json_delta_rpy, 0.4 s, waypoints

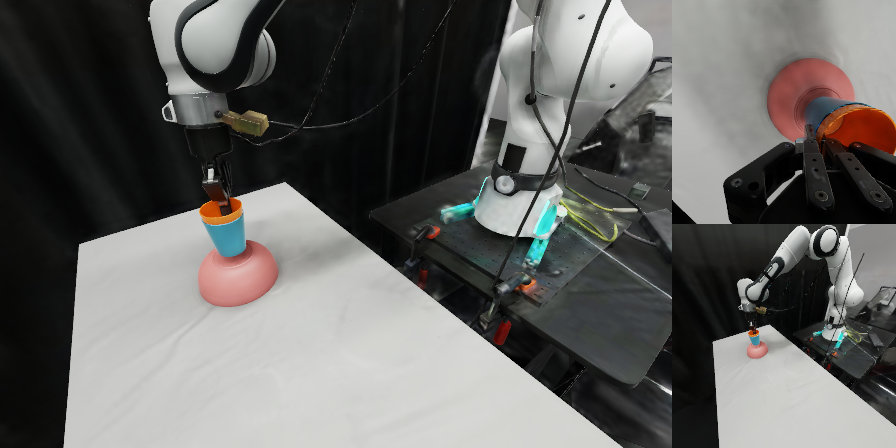R 571 -266 152, 5 13 -99, 39 91 14, 5. Camera 649 288 459, -43 -71 -57, -85 53 -3

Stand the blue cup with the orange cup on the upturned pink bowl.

{"arm": {"position": {"x": 0.3, "y": -0.5, "z": -12.2}, "rotation": {"roll": -0.8, "pitch": 0.1, "yaw": -0.3}, "grip": 0.05}}
